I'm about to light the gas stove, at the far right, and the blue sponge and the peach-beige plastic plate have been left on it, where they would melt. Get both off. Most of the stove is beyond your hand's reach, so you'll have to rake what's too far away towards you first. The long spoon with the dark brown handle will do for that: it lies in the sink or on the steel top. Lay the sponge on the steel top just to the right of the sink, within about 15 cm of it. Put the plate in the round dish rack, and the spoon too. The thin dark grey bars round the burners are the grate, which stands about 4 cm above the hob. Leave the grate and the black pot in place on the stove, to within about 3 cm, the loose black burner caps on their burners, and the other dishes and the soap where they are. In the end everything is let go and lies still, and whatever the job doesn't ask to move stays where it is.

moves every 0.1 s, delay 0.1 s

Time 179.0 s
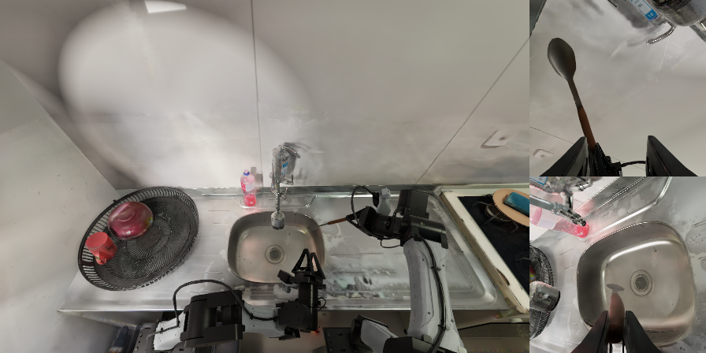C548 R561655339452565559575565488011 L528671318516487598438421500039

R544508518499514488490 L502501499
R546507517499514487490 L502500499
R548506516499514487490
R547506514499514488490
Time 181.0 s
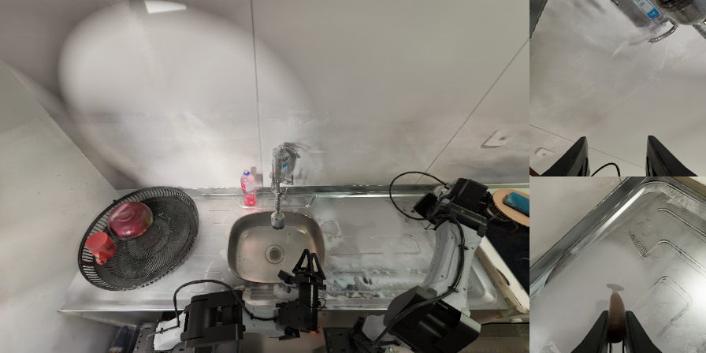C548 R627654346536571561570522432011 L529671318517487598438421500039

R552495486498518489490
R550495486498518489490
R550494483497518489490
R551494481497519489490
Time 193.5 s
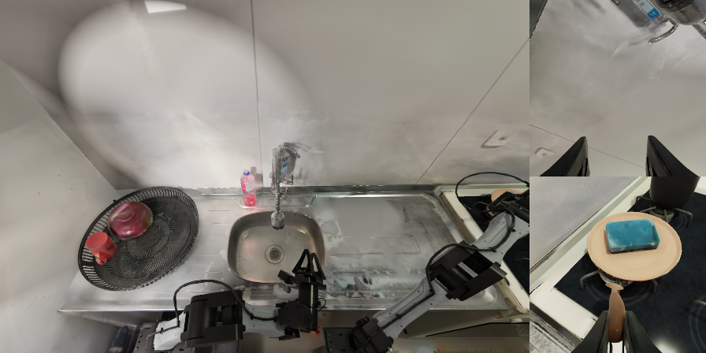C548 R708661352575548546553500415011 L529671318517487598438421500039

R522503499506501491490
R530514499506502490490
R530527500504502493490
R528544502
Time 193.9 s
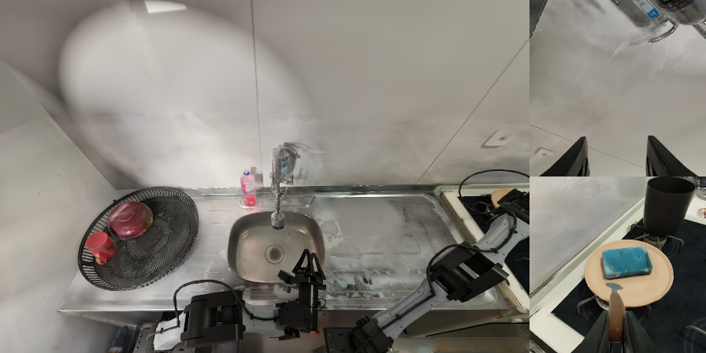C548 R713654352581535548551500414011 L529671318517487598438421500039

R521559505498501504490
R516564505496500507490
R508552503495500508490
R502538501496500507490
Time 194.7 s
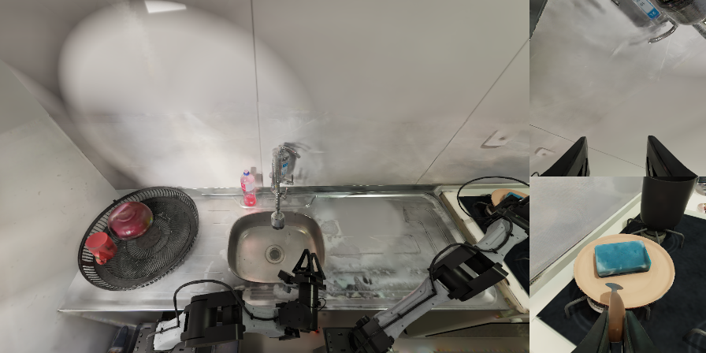C548 R717665352580537547551500414011 L529671318517487598438421500039

R490516500495499507490
R489512499496499507490
R489509499496499506490
R488506499496499505490
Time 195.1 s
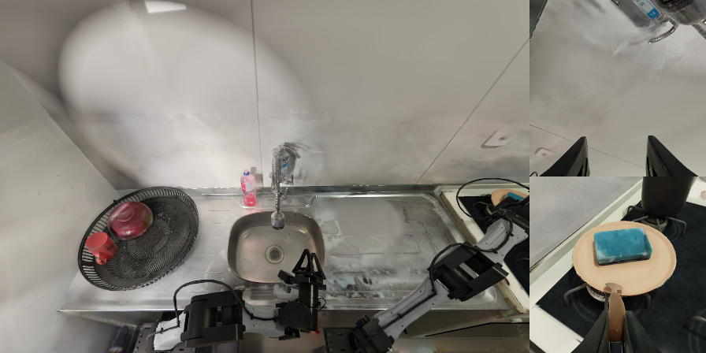C548 R716667352579541546551500414011 L529671318517487598439421500039

R488507500496499506490
R490509501497499505490
R491510502497499504490
R492511502497499504490
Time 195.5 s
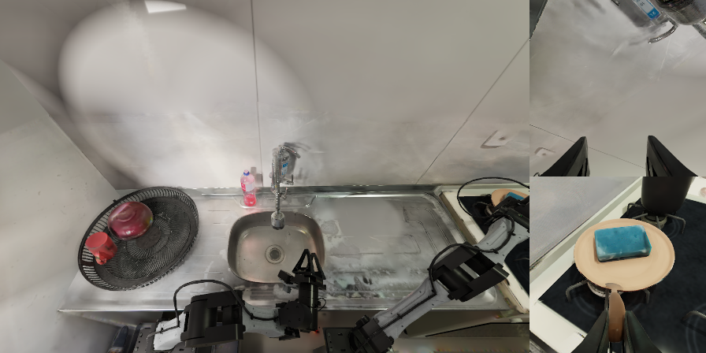C548 R714665351578543546551500414011 L529671318517487598439421500039

R493511503497499504490
R493512503497499504490
R493512503498498504490
R493511503498498504490
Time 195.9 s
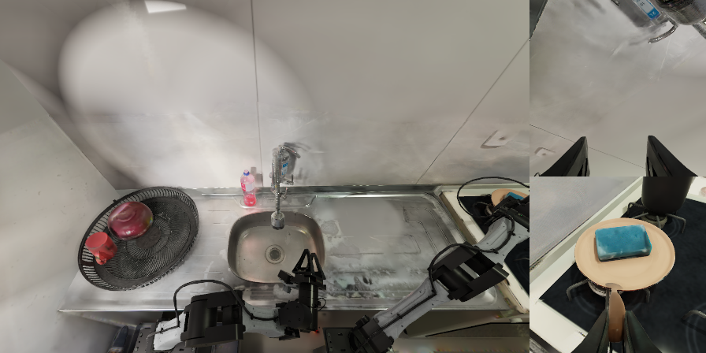C548 R714665351578543546551500414011 L529671318517487598439421500039

R495512502498499504490
R497512500498499503490
R498512500498500503490
R498512500498500503490
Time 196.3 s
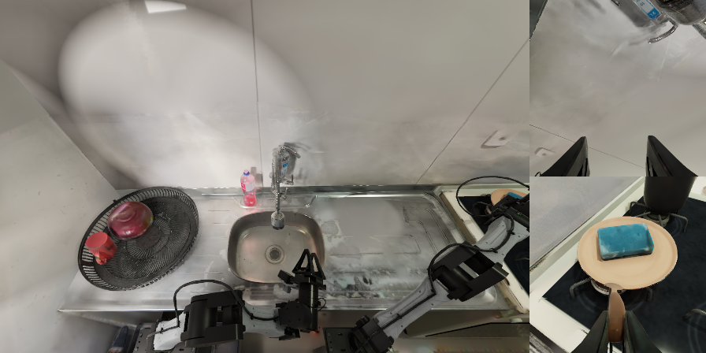C548 R713665352577544546551500414011 L529671318517487598439421500039

R499510500
R499510500
R499509500
R499509500
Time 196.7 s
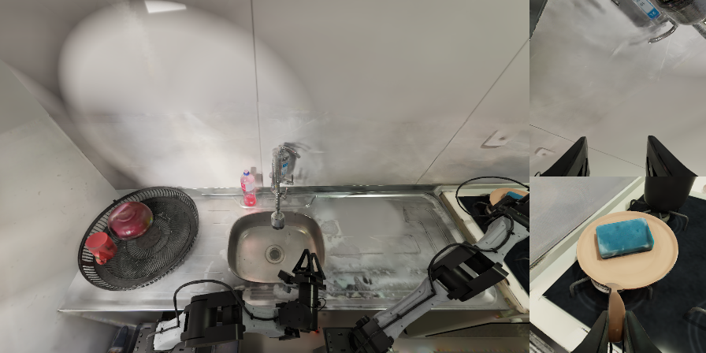C548 R713666352577545546551500414011 L529671318517487598439421500039

R499508500
R500507500
R501506499
R501505499
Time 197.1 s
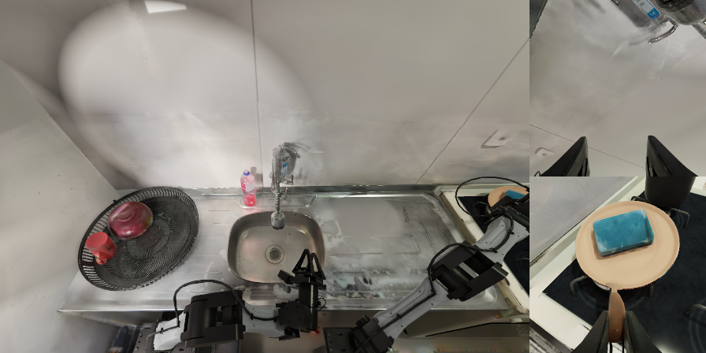C548 R712666352576546546551500414011 L529671318517487598439421500039

R501505499
R501505499
R501505500
R501505500
R501505500
R501505500
R501504500
R501504500
R500504500
R501504500
R500504500
R500504500
R500504500
R500504500
R500503500
R500503500
R500503500
R500502500
R500503500
R500502500
R500502500
R499502499
R498503499499500502490
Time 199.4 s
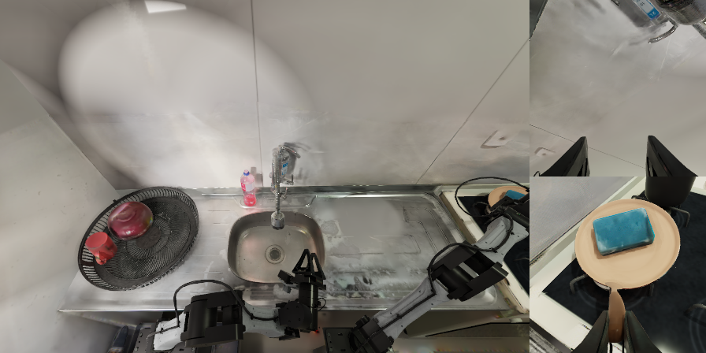C548 R712667352576546545551500414011 L529671318517487598439421500039

R495502499498499503490
R492501498497499504490
R489499498497499505490
R487497497497499505490
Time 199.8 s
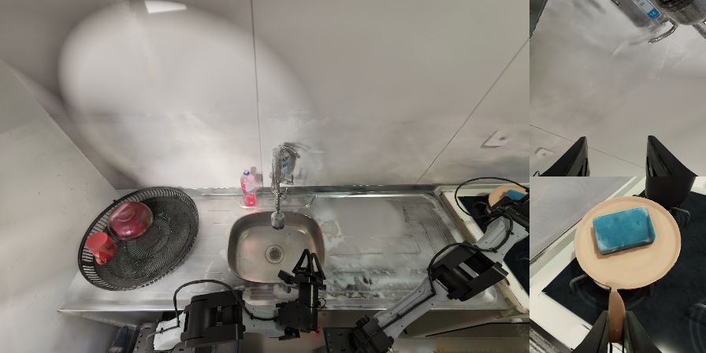C548 R712667352576546545551500414011 L529671318517487598439421500039

R487497497497499505490
R485496497496499506490
R482495496496499507490
R483494496496499506490
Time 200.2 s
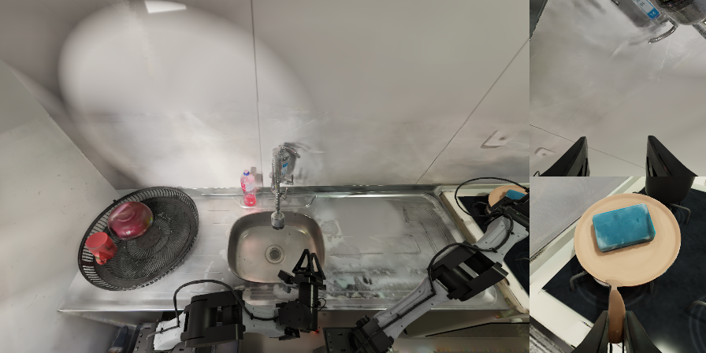C548 R712667351575548545551499414011 L529671318517487598439421500039

R484494497497499506490
R484493497497499506490
R484493497497499505490
R486493498498499504490
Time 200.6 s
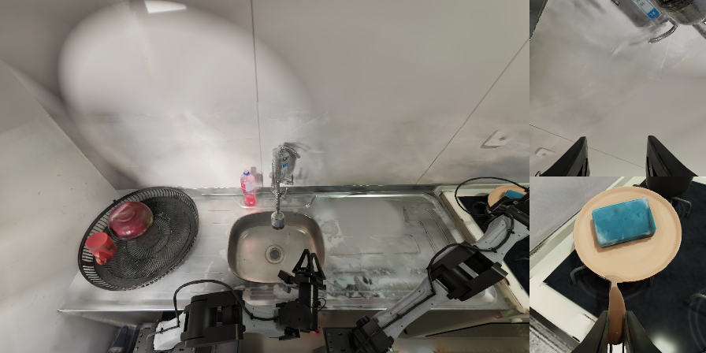C548 R710668351574551544551499414011 L529671318517487598439421500039

R487493498498499503490
R487493498498498503490
R487492498498498503490
R489493499499499503490
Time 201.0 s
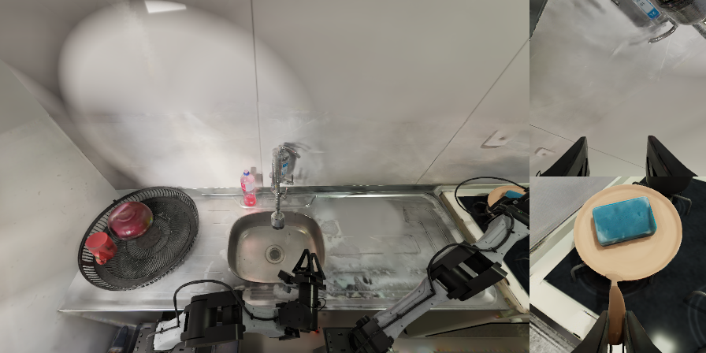C548 R709668351573552543551499414011 L529671318517487598439421500039

R493493500
R497493501
R499494502
R500494503
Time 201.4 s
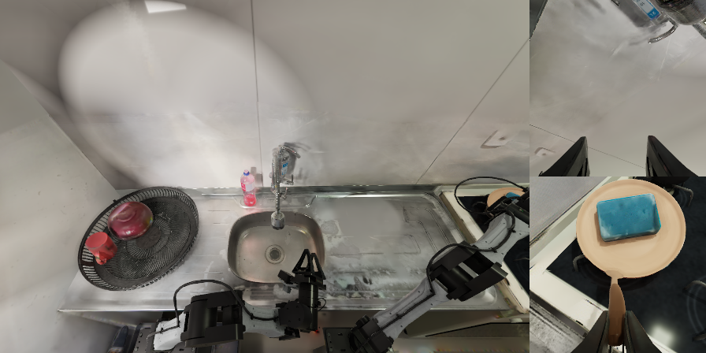C548 R707667350572555542552499414011 L529671318517487598439421500039

R501494503
R501494503
R501494503
R501494503
R501495503
R501496502
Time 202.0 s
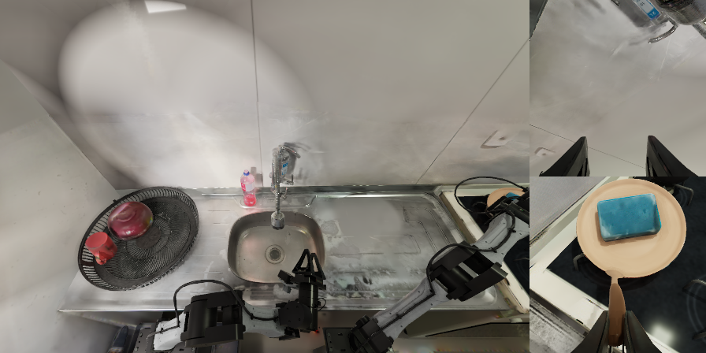C548 R707667350571556542552499414011 L529671318517487598439421500039

R501496502
R501496502
R501496502
R501496502
R501496502
R501496502
R501497502
R501497502
R501497502
R501497501
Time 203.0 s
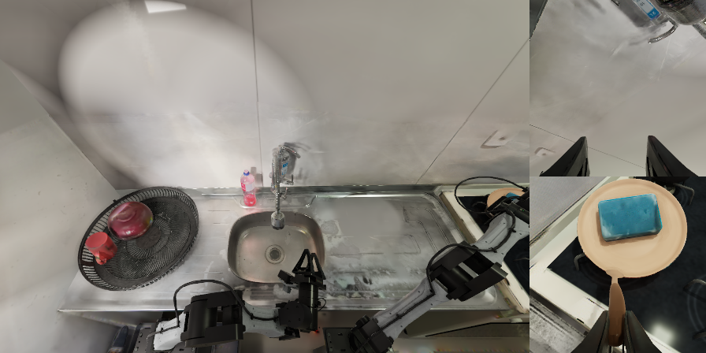C548 R706667350571556543552499415011 L529671318517487598439421500039

R501497501
R502498499
R503498497
R503499496
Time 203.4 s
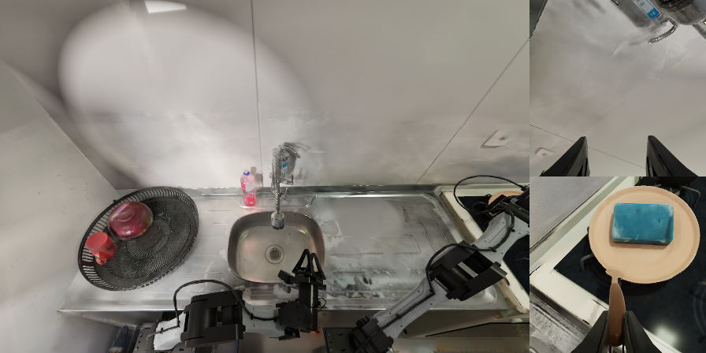C548 R706667351570555545553500415011 L529671318517487598439421500039

R503499496
R501499496
R499499496
R496499496499501499490
R491498495
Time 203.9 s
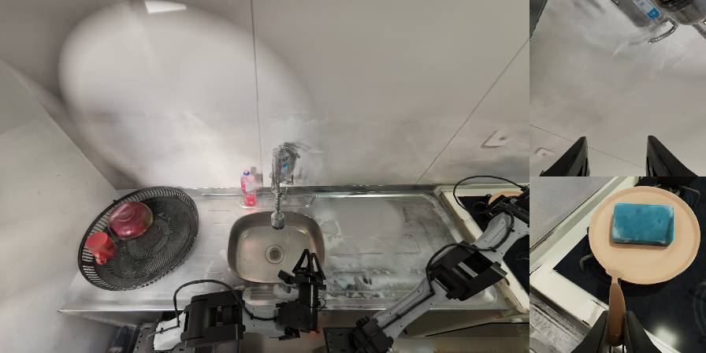C548 R706667351571555545553500415011 L529671318517487598439421500039

R488497495499500500490
R486497496
R488498498
R489498499
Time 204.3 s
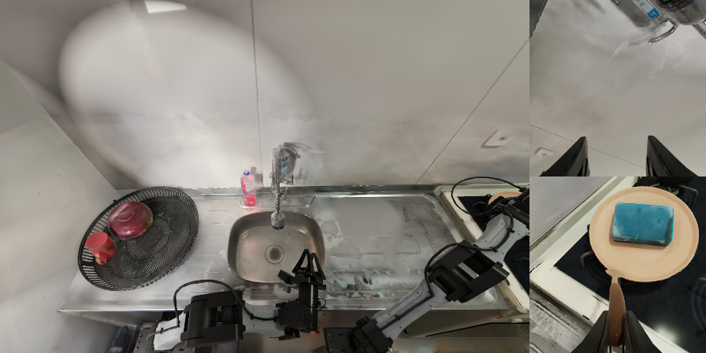C548 R703667350571555544553500415011 L529671318517487598439421500039

R490499498499499500490
R490500498
R490500498
R490500499
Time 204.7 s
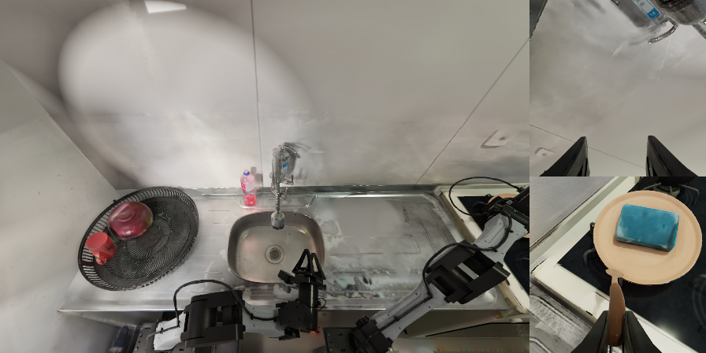C548 R701666350571554545553500416011 L529671318517487598439421500039

R492500499
R493501499
R495501500
R495501499
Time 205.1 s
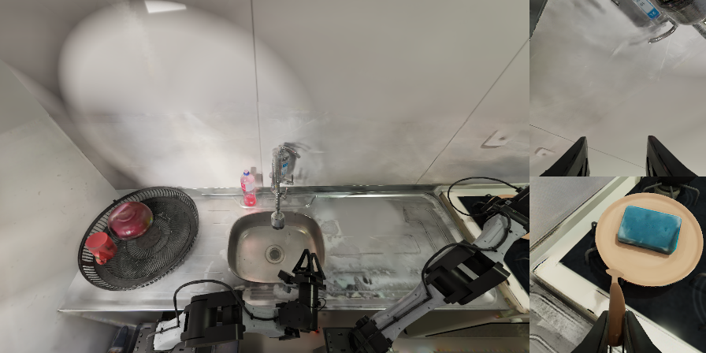C548 R700666350571554545554500416011 L529671318517487598439421500039

R495501499
R495501499
R496501500
R497501500
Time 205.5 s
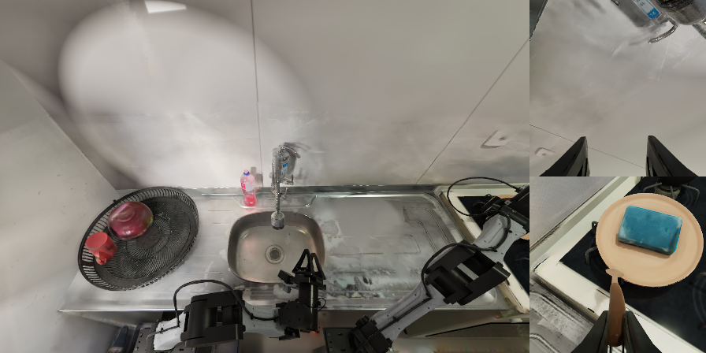C548 R700666350571554545554500416011 L529671318517487598439421500039

R498502499
R498502499
R499502499
hold
